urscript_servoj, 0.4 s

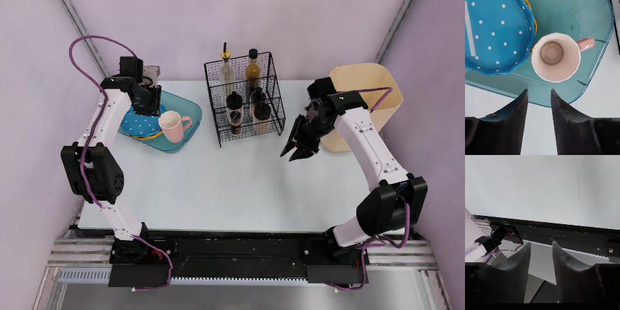R joints 14 85 85 -76 -22 37, 240 -155 220, 14 44 -89, -31 -83 -46, 26. L joints -2 104 98 -52 3 4, 430 283 192, 55 -8 -83, -14 -99 0, 27. Camera -198 -23 943, 52 4 -86, 1 -100 -4
servoj([0.2523, 1.4864, 1.4832, -1.3199, -0.3844, 0.6384]) # right
rq_move(177) # right
servoj([-0.0418, 1.8084, 1.7026, -0.9073, 0.0474, 0.0749]) # left
rq_move(174) # left

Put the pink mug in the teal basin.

servoj([-0.0371, 1.5793, 1.5393, -0.9187, 0.0543, 0.0763]) # left
rq_move(171) # left
